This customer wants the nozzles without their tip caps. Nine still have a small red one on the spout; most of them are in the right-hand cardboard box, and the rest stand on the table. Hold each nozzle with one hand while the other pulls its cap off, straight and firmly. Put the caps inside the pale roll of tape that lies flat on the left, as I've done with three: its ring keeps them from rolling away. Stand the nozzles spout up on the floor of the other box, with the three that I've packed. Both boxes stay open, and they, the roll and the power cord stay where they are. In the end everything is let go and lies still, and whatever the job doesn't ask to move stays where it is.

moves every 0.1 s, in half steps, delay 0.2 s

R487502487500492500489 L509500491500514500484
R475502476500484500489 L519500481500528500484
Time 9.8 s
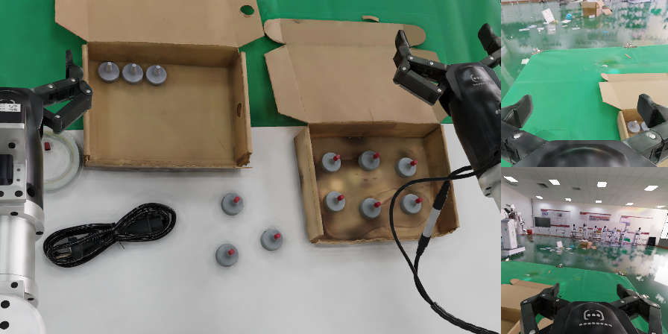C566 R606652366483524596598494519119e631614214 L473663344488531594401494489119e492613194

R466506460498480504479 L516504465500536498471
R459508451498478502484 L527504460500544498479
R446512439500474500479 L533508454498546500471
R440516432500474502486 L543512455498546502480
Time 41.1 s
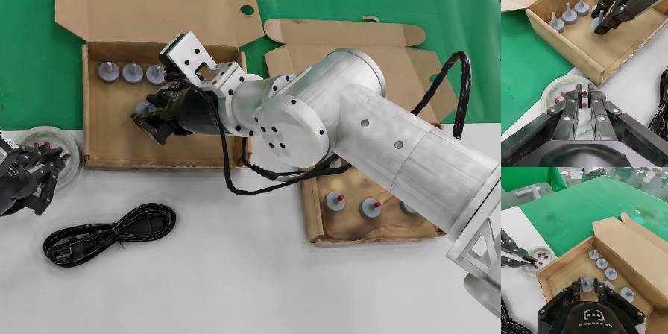C566 R515709343459587528557500582032e596602276 L490705321545571554423500564008e459600220

R498504508500502500509 L500502506500498500511
R498498506502500500507 L498496506502500500509
R498496506 L500496504
R498498504e502494508
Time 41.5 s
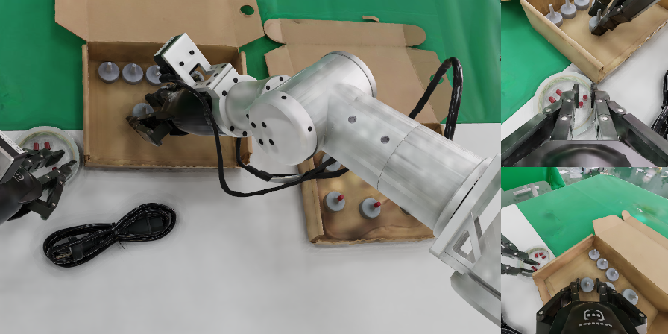C566 R515711344460587529557500582039e593601277 L490707321545571555423500563017e461602220

hold
R506498506
R506498506
R502498504
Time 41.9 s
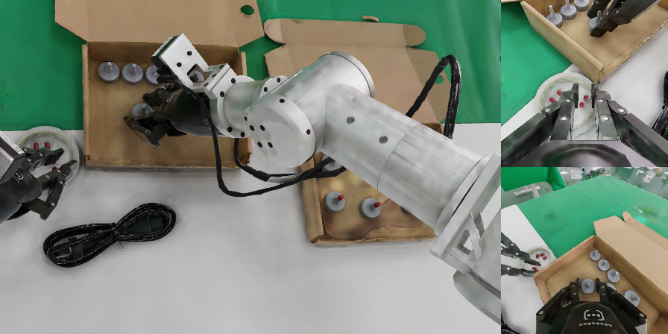C566 R514710344459587529557500582039e593601277 L490707321545571555423500563017e461602220

R502498504
R502498504
R502498504
R502498504
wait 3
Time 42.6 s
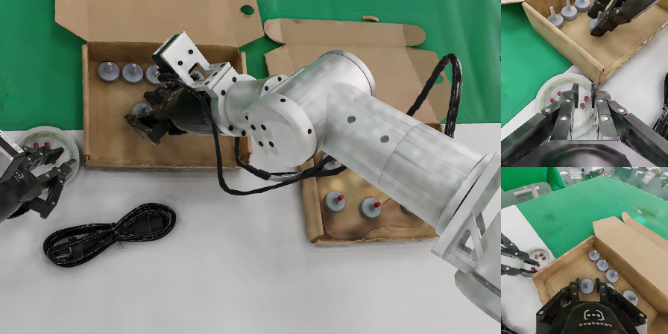C566 R514710344459587529557500582039e595601278 L490707322545570555423500563017e460602220

R502480500 L498492498
R502462500 L496484496
R508436496 L489470489
R519420489 L485462485
R556432475500500502500 L479450477
R583450461 L476442470
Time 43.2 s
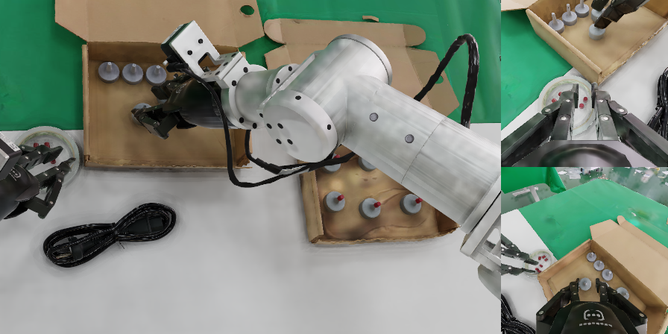C566 R518700344460587529558500581039e605601278 L488701320545570555423500563017e457598216

R607480450 L476448470500500502496
R605492446500500500500 L479460475
R608502444500502500500 L487474481498500500495
R608502444 L487482487
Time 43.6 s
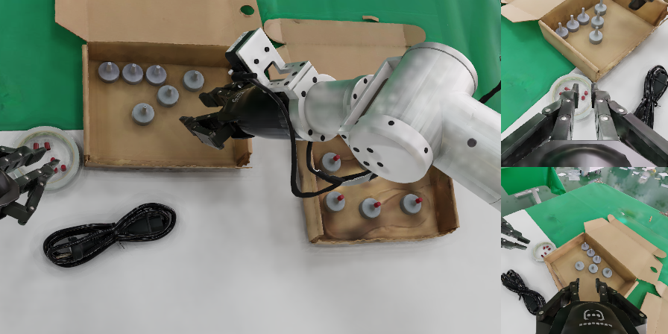C566 R538693336460587529559500581039e628602273 L484690315545570555422500563015e451591210

R610502445500502502500 L494492494
R609500447500504502500e595480428 L496498496
R609502447e589472427
R609502447
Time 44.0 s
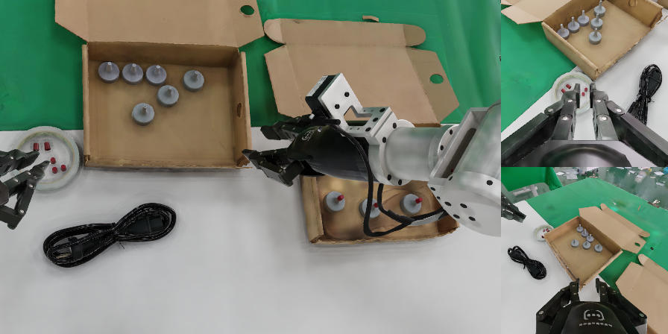C566 R561693326461587531560499580039e649598262 L483688314545570555422501563013e449588208

R613504449498504500500
R613506447
R597510452
R585514461500502498500
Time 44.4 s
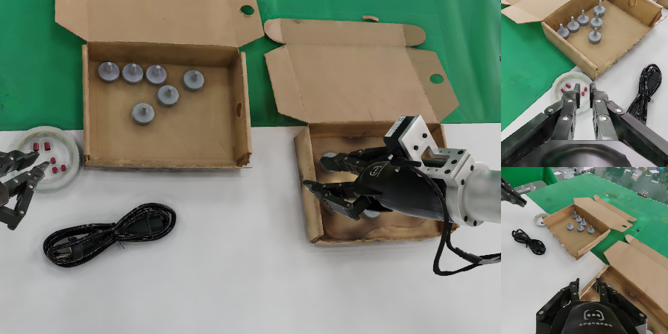C566 R584693316460586531562500578039e664588250 L483688313545571555422501563013e449588208

R558514469
R544514473
R521508485
R508504493
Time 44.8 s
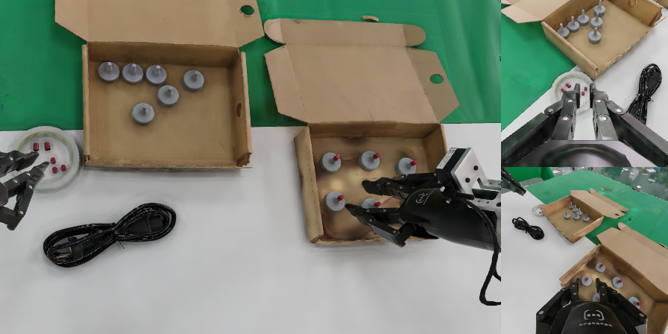C566 R597695311461587532563500578039e671580245 L483688313545571555422501563013e449588208

R498500496
R498500496
R498502496
R496502496
R496502496
R496500496
R496500496
R496502496
R498502496
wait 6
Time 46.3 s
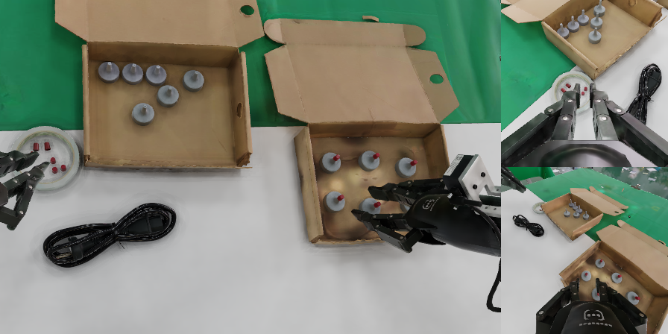C566 R598696310461587531563500578039e672580244 L483688313545571555422501563013e449588208

hold
R490522507
R481544515500502500500
R475554521
R476554525
R483542521
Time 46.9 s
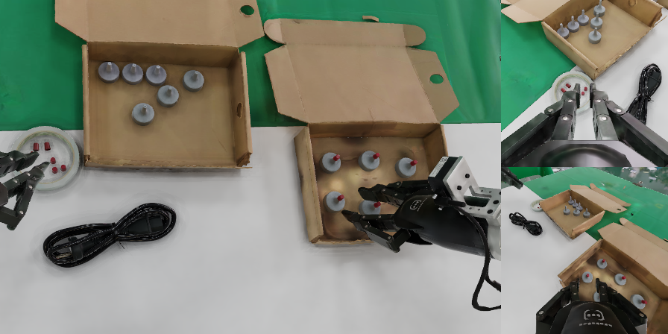C566 R595703312462587531563500577039e668585245 L483688313545571555422501563013e449588208

R487530515
R491518511
R493510510
R500504508500500500461
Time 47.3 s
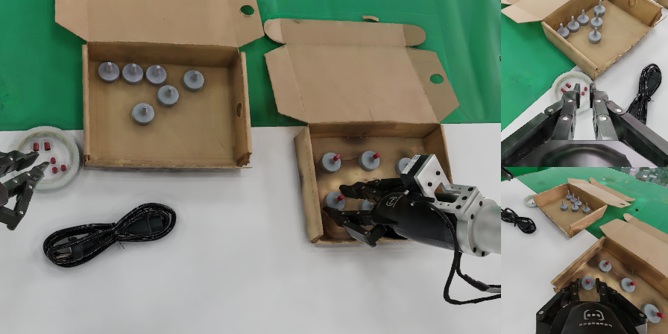C566 R592710314462587531563500577039e664591248 L483688313545571555422501563013e449588208

R498502504500500500461
R500500504502500500470
R500500502500500500470
R502500500500500500470
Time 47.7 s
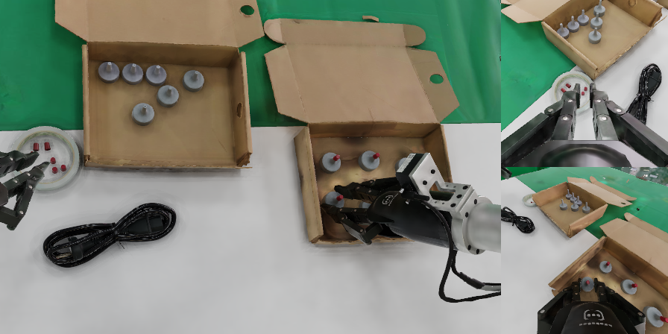C566 R591711315462587532563500578032e663592248 L483688313545571555422501563013e449588208

hold
hold
R502486500 L518500499500510500500
R502472500 L534498500500520500500
R498446502 L556494503502530500500
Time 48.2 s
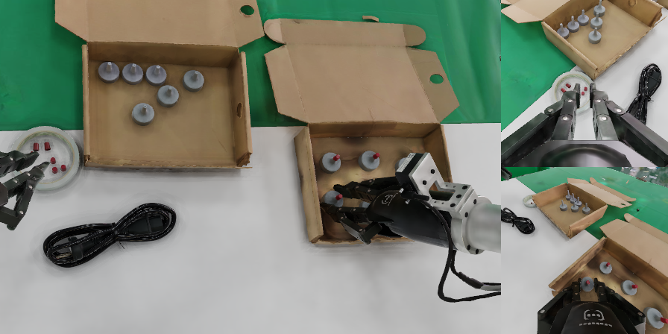C566 R592710315462587532563500578032e664591248 L484688313546571553424501565013e449588210

R496430502 L570492504502536500500
R458424501500492502490 L586490505502542500500
R424428499500484502490 L594490508502544500500
R390454501502478502490 L598488510502544500500
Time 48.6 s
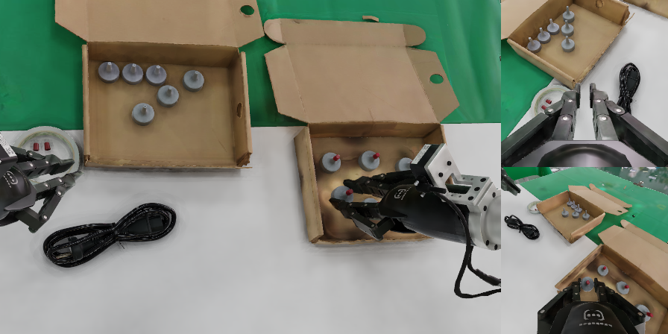C566 R590699314462587530562500579032e665588249 L498688311558571540443501582013e451591219

R376486500504472502490e444554539 L600488508502546500500
R368502492502466502490 L598486508502546498500
R378504497500466500490 L598486510502546498500
R380502499500466500490 L580490509502544500500
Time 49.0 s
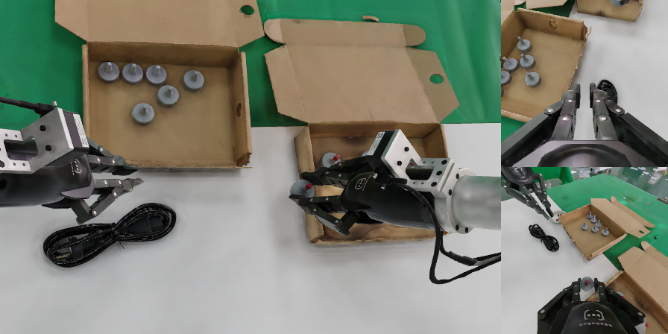C566 R566694312456587522545500589032e657594256 L518686311568571519473500596013e457595235

R382502501500466500490 L568490508500540500500
R402502502500468500490 L544494507500530500500
R421500507502470500490e429512542 L534494508500526500500
R451500509502476500490e446508529 L514498505500514502500
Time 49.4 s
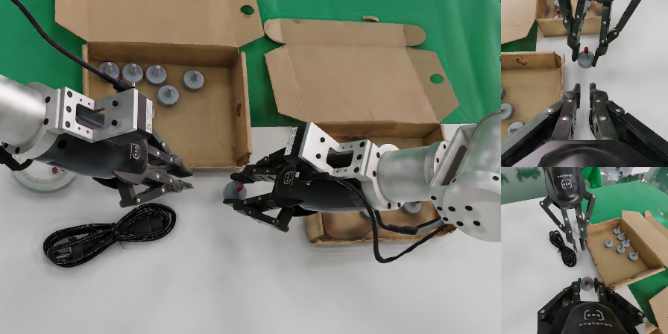C566 R542695310451587510521501598032e642600267 L532685311571570499501500600013e466596252

R461498508500482500490 L506496508
R485498509500492498490
R494496506
hold
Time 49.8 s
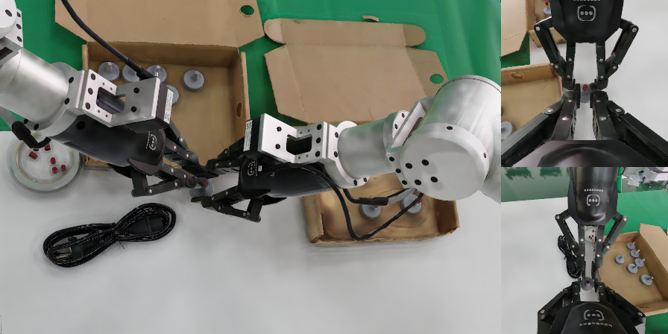C566 R535695311450587504508500600032e633601272 L534684312571570495507500600013e470594258

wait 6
L508510500
L516520501
L520518497
L516516495
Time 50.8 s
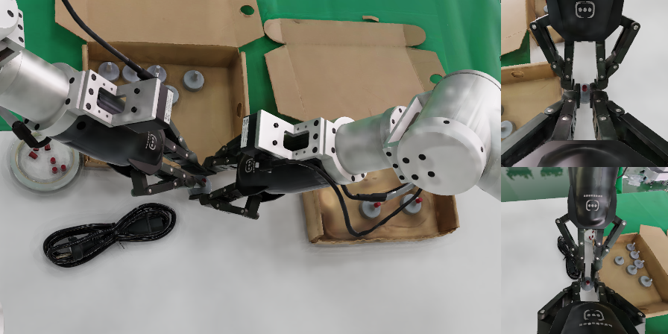C566 R535695312451587504508500600032e633601273 L535686312570571495507500600013e471595259

L510510495500500500488
R496498502 L506508496500500500488
R496498500 L504502500500498500492
R494496500 L504502500500498500492
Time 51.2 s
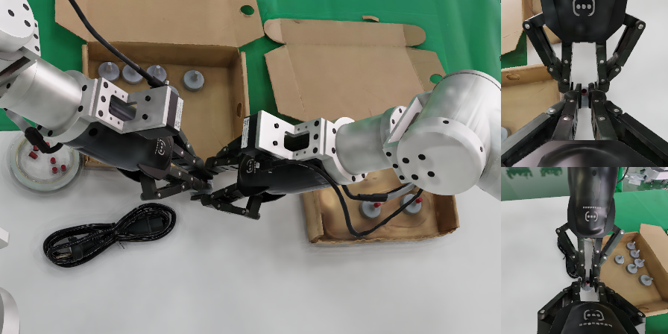C566 R536696312451587504508500600032e633601273 L537688312570571495507500600009e472596259

R494496500 L502496498500500498492
R494496500 L502492498
R494496500 L502482498
R496498500 L504472500
